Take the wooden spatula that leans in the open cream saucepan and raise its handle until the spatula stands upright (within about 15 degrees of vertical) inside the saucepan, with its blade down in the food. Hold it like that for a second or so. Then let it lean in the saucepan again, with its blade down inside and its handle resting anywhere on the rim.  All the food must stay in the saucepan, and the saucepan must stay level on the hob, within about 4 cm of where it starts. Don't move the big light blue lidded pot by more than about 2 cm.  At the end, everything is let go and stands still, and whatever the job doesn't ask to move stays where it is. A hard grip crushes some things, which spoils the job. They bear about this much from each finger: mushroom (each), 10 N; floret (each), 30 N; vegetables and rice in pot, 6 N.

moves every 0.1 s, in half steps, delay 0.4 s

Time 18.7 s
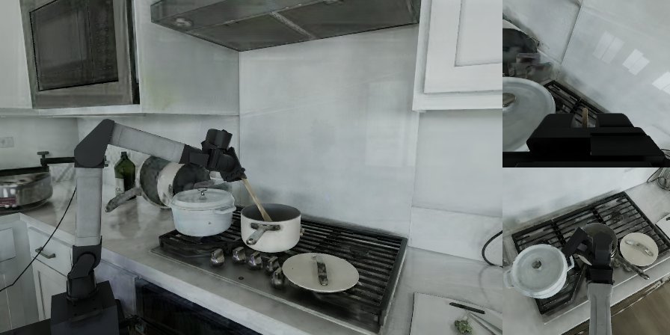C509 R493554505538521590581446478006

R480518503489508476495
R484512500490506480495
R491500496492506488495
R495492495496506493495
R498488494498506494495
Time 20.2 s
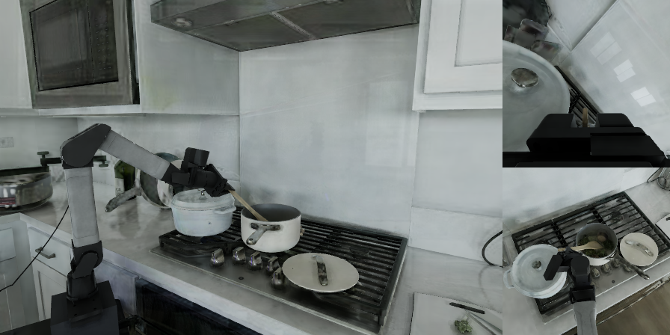C509 R485564507546522586566426483006

R499492502
R499494502
R499494502
R499496502
R501496502
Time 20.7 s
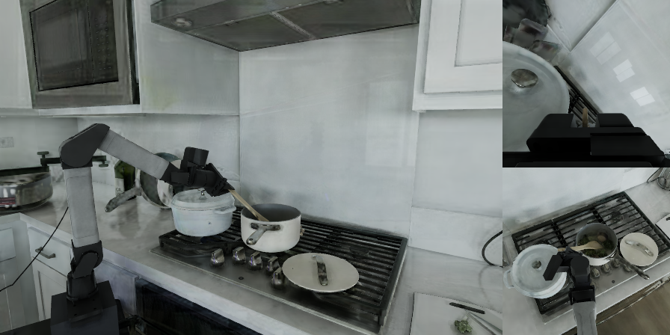C509 R485563507546521586565426483006

hold
R501496502
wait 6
R501498502499500498538
R501498502499500498538
R501498502500500500530
R502498499500500500509
R502496499
hold
hold
hold
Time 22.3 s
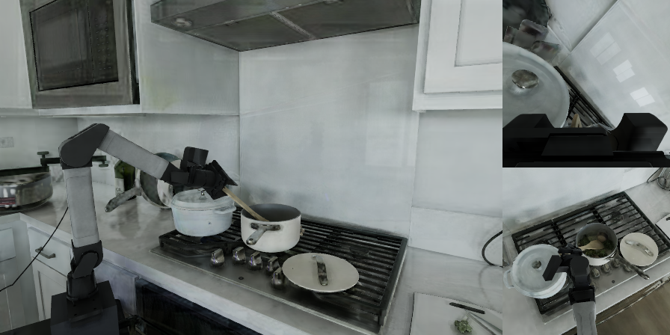C509 R485563507546521586565426483043

R491496484502500499520
R481496470502500499520
R468494449500500500508
R463510431
R463516425502508516500
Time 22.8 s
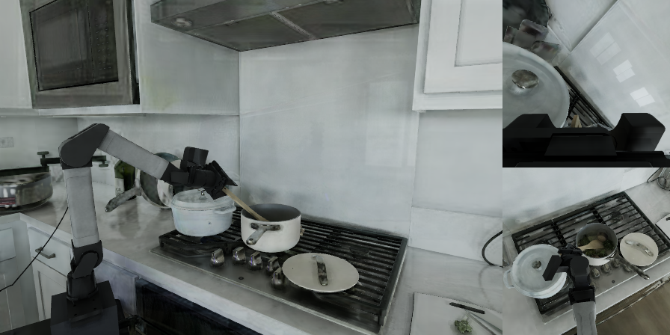C509 R484561507546520587565426483060

R462512429510514528500
R465508439519522540512
R469504448526528549512
R481516460523528548505
R491526465518526543500
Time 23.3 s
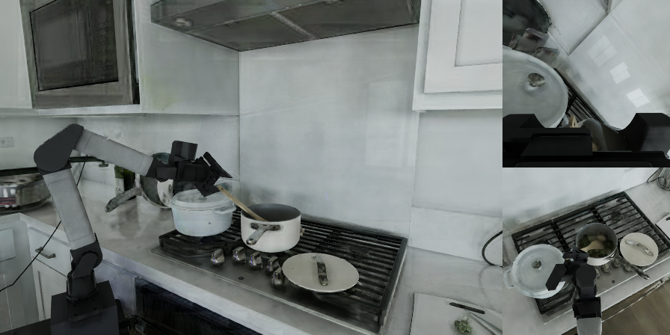C509 R477553495549517586565428477066

R501534473511520532500
R505534480504516524500
R508534483502512516500
R507530486499510513500
R507528488499508511500
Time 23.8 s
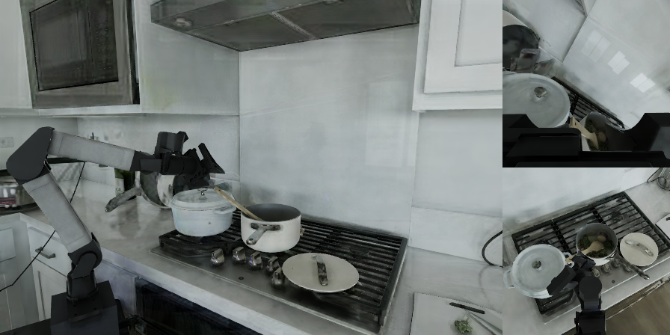C509 R473550491553516583574444463074

R507528488498508509500
R507526488498508509500
R504526493498506507500
R501524496497502505500
R499518498
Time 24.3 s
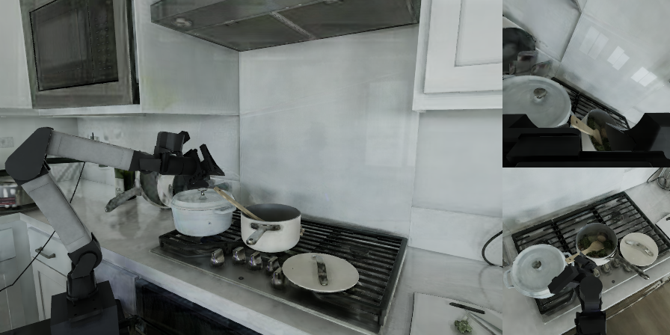C509 R473551489556517581575448460074

R500510500
R501504502
hold
R501504502
hold
